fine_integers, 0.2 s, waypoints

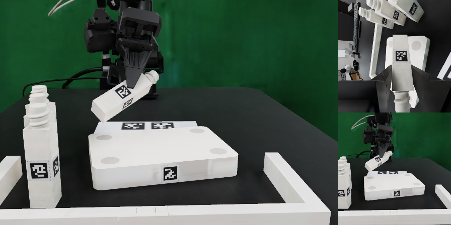R 410 -54 111, 71 -9 -70, -71 -18 -69, 26. Camera 1009 -67 230, -96 13 -26, 13 99 1
40989,-5382,11056,-19353,16758,-8912,2602

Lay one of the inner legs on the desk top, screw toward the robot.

41433,-1745,10295,-23662,11825,-10350,1586
